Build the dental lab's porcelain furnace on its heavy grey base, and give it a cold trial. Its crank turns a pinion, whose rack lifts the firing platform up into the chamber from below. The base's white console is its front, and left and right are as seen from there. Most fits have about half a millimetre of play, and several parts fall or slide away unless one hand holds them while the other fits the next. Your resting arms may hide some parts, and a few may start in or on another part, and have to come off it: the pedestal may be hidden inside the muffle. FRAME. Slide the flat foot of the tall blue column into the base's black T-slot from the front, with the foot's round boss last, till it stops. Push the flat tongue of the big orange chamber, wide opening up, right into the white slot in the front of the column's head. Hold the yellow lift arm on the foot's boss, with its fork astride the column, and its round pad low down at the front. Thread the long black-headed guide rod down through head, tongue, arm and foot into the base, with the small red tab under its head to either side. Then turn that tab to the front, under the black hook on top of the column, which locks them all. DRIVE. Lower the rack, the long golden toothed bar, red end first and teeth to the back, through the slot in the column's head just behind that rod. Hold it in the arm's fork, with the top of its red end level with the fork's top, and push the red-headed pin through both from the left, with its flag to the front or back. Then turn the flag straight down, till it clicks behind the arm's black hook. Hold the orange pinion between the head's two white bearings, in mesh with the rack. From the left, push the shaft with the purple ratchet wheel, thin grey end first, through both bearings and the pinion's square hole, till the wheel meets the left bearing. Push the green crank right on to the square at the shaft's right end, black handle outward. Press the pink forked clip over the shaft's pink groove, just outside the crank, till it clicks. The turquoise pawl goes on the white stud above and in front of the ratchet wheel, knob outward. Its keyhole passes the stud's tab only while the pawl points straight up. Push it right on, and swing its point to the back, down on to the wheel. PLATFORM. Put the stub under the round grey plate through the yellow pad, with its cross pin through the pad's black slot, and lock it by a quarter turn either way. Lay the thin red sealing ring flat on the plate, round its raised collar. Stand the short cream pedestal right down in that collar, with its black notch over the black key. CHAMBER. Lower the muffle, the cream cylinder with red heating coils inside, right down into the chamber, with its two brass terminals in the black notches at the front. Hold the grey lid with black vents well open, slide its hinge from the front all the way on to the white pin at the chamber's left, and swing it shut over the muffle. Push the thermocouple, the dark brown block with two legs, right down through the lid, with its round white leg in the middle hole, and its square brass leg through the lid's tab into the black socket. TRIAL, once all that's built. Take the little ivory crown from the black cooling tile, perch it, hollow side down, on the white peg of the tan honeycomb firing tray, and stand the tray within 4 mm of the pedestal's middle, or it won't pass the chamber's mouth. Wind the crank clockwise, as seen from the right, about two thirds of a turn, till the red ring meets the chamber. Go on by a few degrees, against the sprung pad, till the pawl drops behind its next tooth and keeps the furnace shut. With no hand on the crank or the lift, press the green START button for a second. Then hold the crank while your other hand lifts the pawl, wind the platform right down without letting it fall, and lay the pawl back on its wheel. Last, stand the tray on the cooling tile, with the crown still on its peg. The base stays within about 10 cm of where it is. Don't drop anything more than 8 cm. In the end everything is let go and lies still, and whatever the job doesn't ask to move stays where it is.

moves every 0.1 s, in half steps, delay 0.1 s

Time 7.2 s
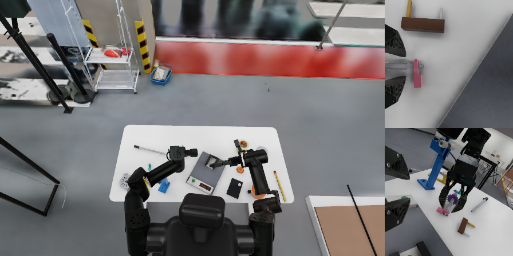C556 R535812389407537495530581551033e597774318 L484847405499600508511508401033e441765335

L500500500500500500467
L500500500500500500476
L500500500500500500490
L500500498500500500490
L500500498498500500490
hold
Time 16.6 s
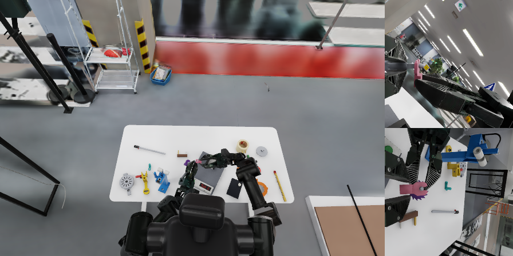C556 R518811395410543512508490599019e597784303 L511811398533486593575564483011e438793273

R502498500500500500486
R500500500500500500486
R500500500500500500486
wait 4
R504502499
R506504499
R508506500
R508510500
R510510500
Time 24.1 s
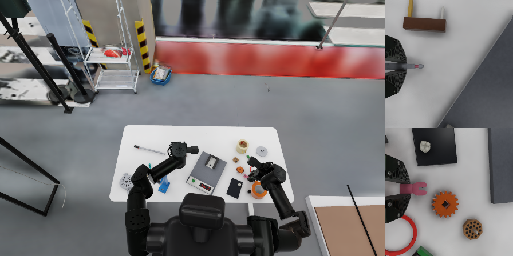C556 R602844383471594517552500585015e622771289 L483844404496600499512500401011e445763338

hold
R500502500 L500502500500500502490
R500506500 L500506500
R500510500 L498510500
R500514500 L496512501498498502490
R500516500 L498514498
R500516500 L500512500500500502490
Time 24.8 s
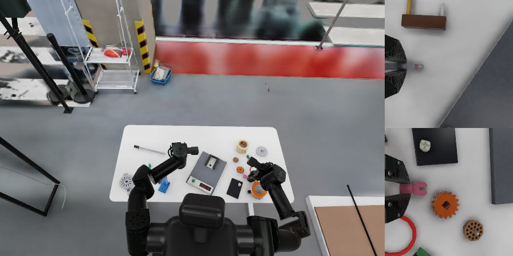C556 R602846383471594517552500586015e622771289 L483846404495600499512499401011e447763337

R500510500 L500508500
R500504500 L500504498
L500504498
L500504498
L500504498
L497504496
L497504496
L499504496
L499504496
R502502500500502500518 L499504496500500500518
R502502500500502500518 L497504496500500500518
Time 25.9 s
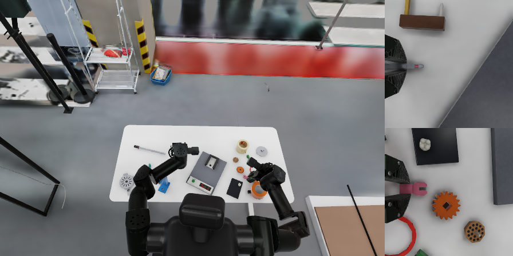C556 R602847383471594517552500586016e622771289 L484847405494600499512500401011e448763338

R500502500500502500515 L498502498498500500515
R502500500500502498507 L498502500500500502507
hold
hold
hold
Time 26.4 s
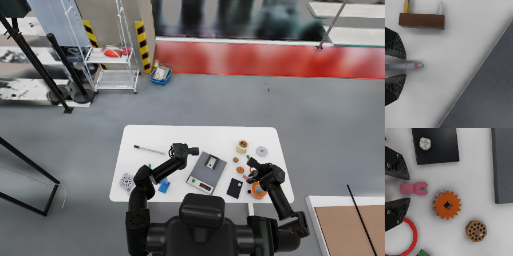C556 R602848382471594517553500585032e621772289 L483848404494600499512500401027e448764337

hold
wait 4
R504492499500500500510 L500488500500500500518
R505482497500500500510 L500478500500500500518
R513454493500500500508 L506446499502500498514
R518434488 L512420498504500497505
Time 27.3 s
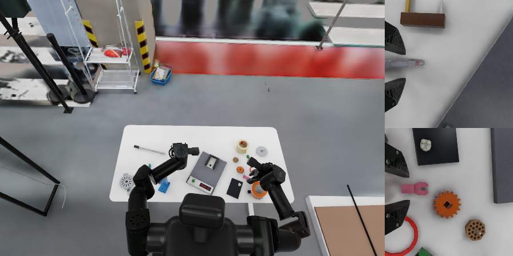C556 R603845382472594517553500585040e622771289 L484845403494600499512499401042e446764337

R497434496503490495500 L529434482510500488500
R469446500502482491500 L544460463516500478500
R463460499500482492500 L539484458513500481500
R480466492502482489500 L536484454510500480500e461526467
R492470479501478485500 L539478450513498475500e459534455
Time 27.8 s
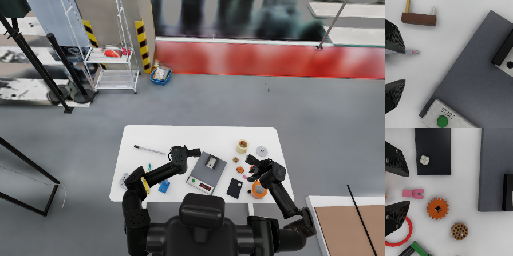C556 R599832381475596516543497590042e627765289 L491834396506599508513507401045e437766333

R498478478500482488500 L530482455510498480500
R518480468498484488500 L528484454510496480500
R535476452497482484500 L526476454511494475500
R542474453497484484500 L526480454509496476500
R534482444495482485500 L525484452509492476500
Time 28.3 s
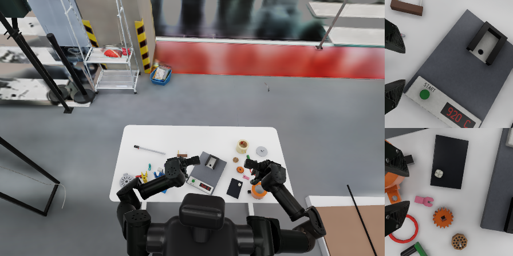C556 R602825373485598512527492596042e633757285 L499829385525595519518515403045e429774321

R530488435494480481500 L528486444509490472500
R522494449495484485500 L521492453504494477500e502548418
R518498447493484485500 L515510452502492477500e510552398
R520500435492482479500 L518518447502486471500
R511500453493488485500 L510518455498488480500
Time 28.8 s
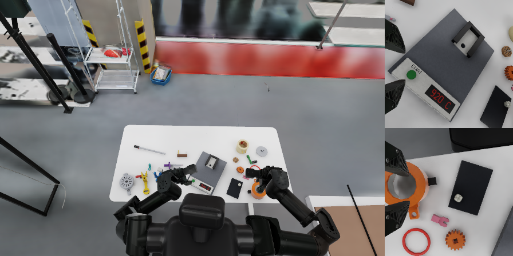C556 R608823359498600506511494599042e639745279 L505828374543586529529517406045e428786299

R518492458491488484500e510470498 L491524457498484482500
R529482449488486478500 L482528459504476477500
R520486466491490485500 L460540443500470480500
R508494488495496495500 L445534448501468485500
L459518465500478492500
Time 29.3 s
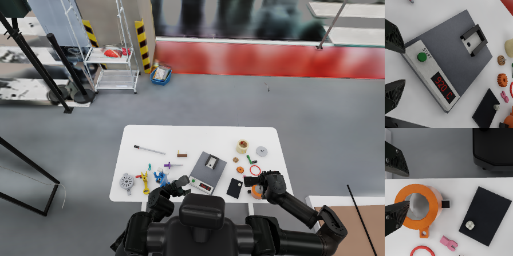C556 R612821349511599499501501600042e642736278 L501834363550576541549513414045e431791268

L453514468499478494500
L440506477505474493500
L446510472503476495500
L440508475503476495500
L435498482505472493500
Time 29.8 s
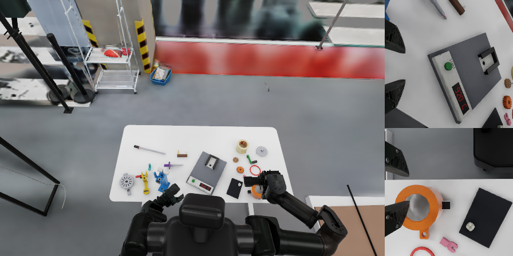C556 R612820349511599499501501600042e642736278 L489837357545573552565513425045e434786246

L440502485503476495500e502468447
L442496497506476491500e500470457
L431488510509474486500
L448496506504482491500
L456496513504484491500
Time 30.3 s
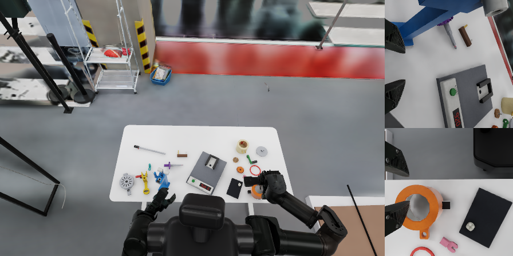C556 R612820349511599498501501600042e642736278 L474835356538565566582510443045e437778231

L460486524509482486500e488490492
Re503490504 L453488521508480488500e476488494
Re503490504 L462492516505488493500
L475490517507492493500
L479490516507492493500
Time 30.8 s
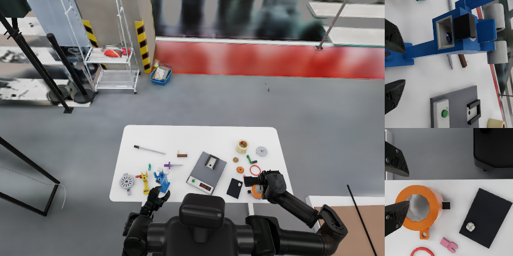C556 R612820349511599498501502600042e642735279 L466833360535557575589504455045e437776229

L482492514503494493500e469494506
L484492513503494495500e455490509
L484494511504496497500
L487496509503496495500
L485494509503496495500
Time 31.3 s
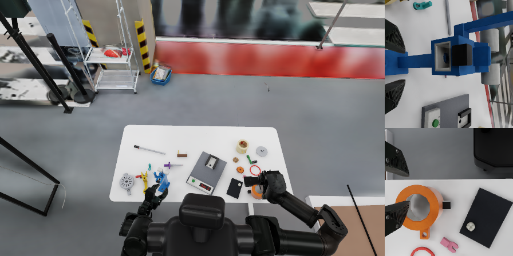C556 R612820349511599498501502600042e642735279 L462831363534552578592501460045e433775229

L489494508e474494505
L493496505e473492505
hold
hold
hold
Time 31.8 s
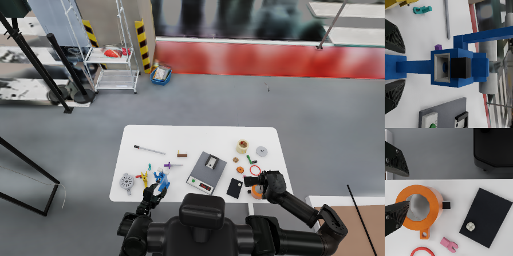C556 R612820349511599498501502600042e642735279 L460830364533551579592500461045e430775230

hold
L507508517
L514518530
L511510524
L508510521
L507514523e483510526
L509514525e481510528
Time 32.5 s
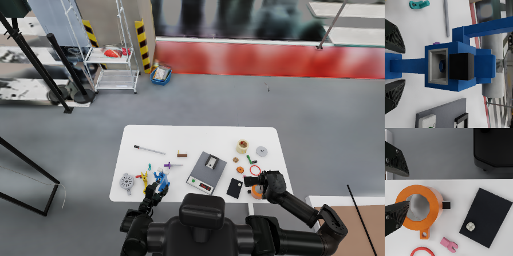C556 R612820349511599498501502600042e642735279 L463834369533551579592499462045e431778235

L510508520
L509506516
L505508513
L503508514
L505506513
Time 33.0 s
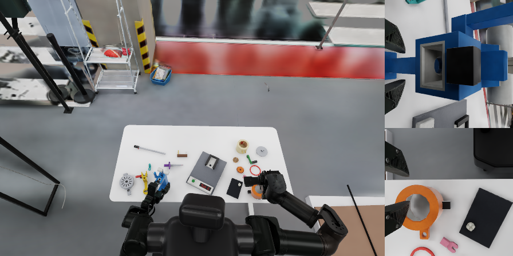C556 R612820349511599498501502600042e642735279 L465836373534551579592499461045e429780239

L505506513e491504514
L502504508e488500511
L501500504
hold
hold
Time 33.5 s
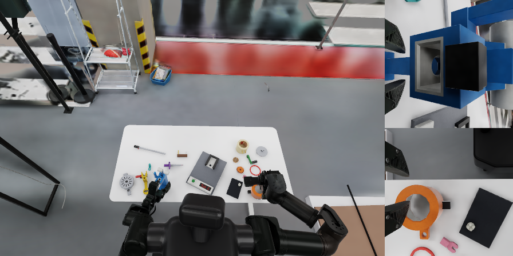C556 R612820349511599498501502600042e642735279 L465837375533551579592499461045e427781242

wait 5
L500500500502500500460
L500500500502500500460
L500502498500500500464
L500502498500500500477
L500502498500500500477
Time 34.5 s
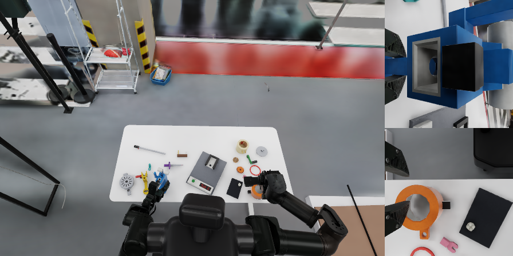C556 R612820349511599498501502600042e642735279 L465837375534550580592500461024e427781242

L500502498500500500477
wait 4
L500490500
L500480500
L511452506499500496490
L522426516500502492490
L545430530502504487490
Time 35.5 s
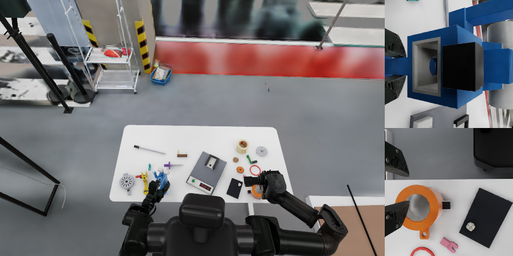C556 R612820349511599498501502600042e642735279 L467834374535552578592497461024e428782242

L561454533497506486490
L573468530495508485490
L573468530497508486490
L574470526498508490490
L574474524496508491490
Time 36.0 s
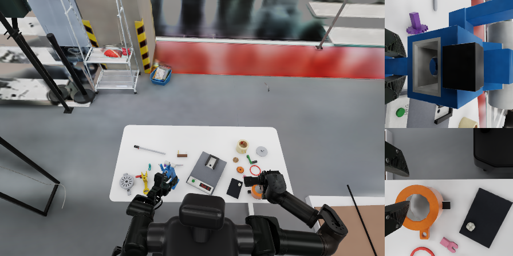C556 R612820349511599498501502600042e642735279 L480827379543553573589486458024e431787251

L573470528502506498490e515520554
L570466533507500505490e517518554
L573468528505500505490
L575470530
L572472537506500501490
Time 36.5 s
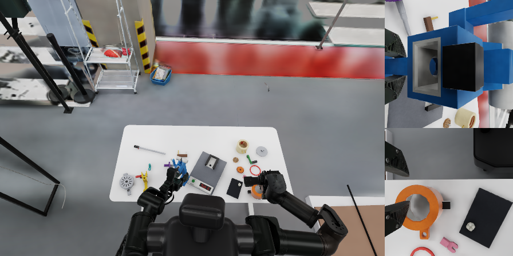C556 R612820349511599498501502600042e642735279 L499824384544555571589485456024e437792264

L571476537506500501490
L575482530505502503490e523508555
L574486526507502505490e518504551
L576488522509502504490
L575494518509502504490
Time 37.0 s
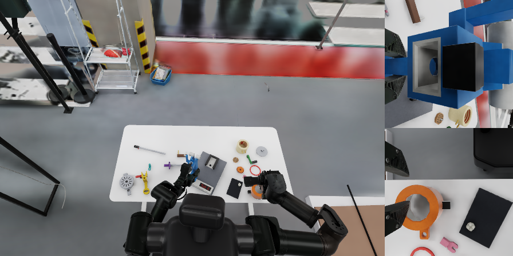C556 R612820349511599498501502600042e642735279 L516823391542554573589491456024e445795276

L576498514511502504490
L567500511511500506490e511500537
L548498507507500503490e497498535
L531502512
L518510519504500501490
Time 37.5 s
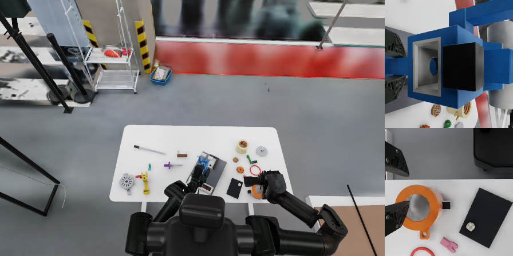C556 R612820349511599498501502600042e642735279 L531825392540552575589497455024e450795282

L517514515
L517506513e485496529
L513502514504500499490e478494533
L509500515
L509500513
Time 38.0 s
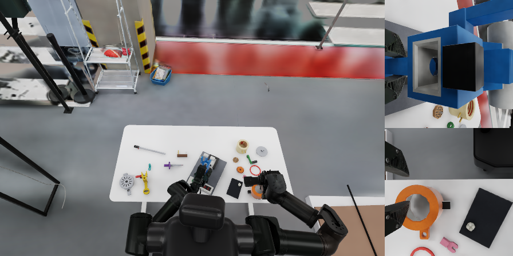C556 R612820349511599498501502600042e642735279 L534830395539552576589499455024e449795287

L510500510
L511498512504500499490e486494523
L510496510e481494528
L504492509
L502488508
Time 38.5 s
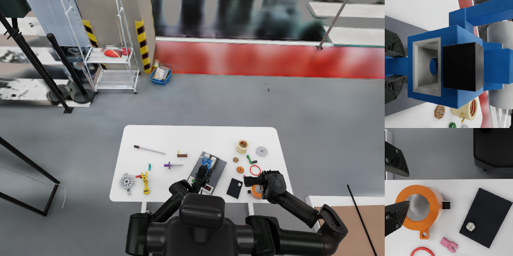C556 R612820349511599498501502600042e642735279 L536833396539552576589500455024e447794291

L503486505
L503488505
L503488505
L501490504
L500492502
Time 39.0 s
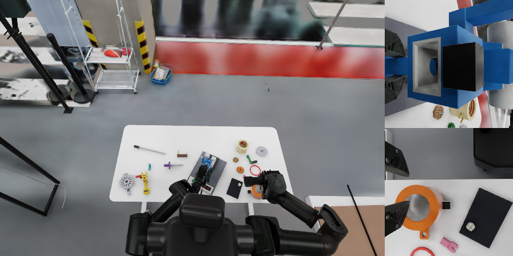C556 R612820349511599498501502600042e642735279 L536832397539551577589500455024e447794291

L500496502
hold
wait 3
L500504502
L501506504502502500490
L503508505
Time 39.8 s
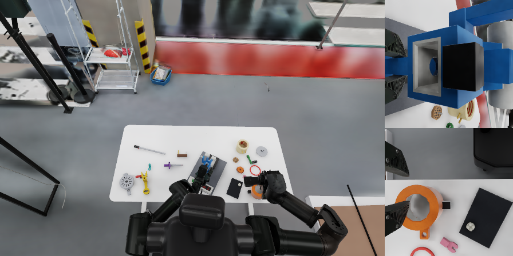C556 R612820349511599498501502600042e642735279 L536832397539550577589499455024e447793292

L502512508
L503508505e486494521
L505502507e487492527
L506500511
L504502507
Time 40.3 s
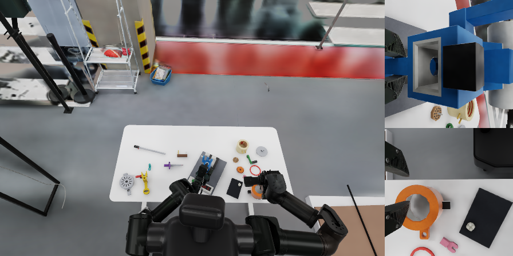C556 R612820349511599498501502600042e642735279 L537833399540550577589500454024e445792295

L505502505
L505502505
L507500507e492492522
L506500509e491490526
L505500513
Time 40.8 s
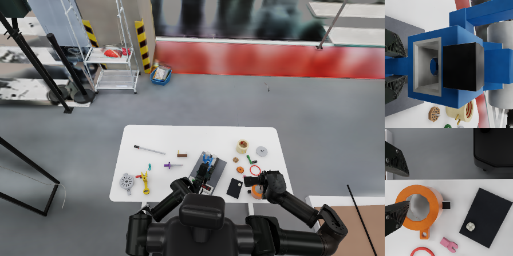C556 R612820349511599498501502600042e642735279 L538833401540550577589499455024e446792298

L505500513
L504500509
L504500509
L506500511e498492521
L507500513e497490525
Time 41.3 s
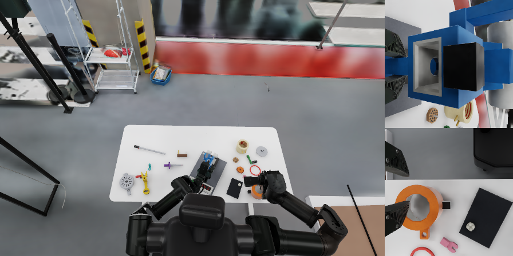C556 R612820349511599498501502600042e642735279 L539833403540550577589499454024e446791301

L504500509
L504500509
L504500511
L507500515
L507500515e500490522
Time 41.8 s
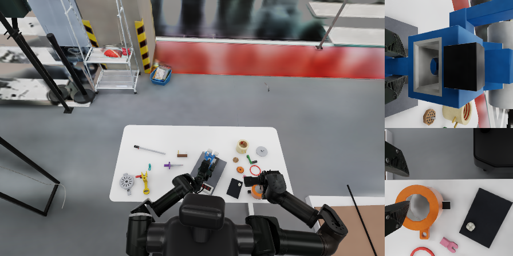C556 R612820349511599498501502600042e642735279 L540833406540550577589500454024e447789305

L504500509e494490522
L504500509
L504500511
L504498511
L503500505
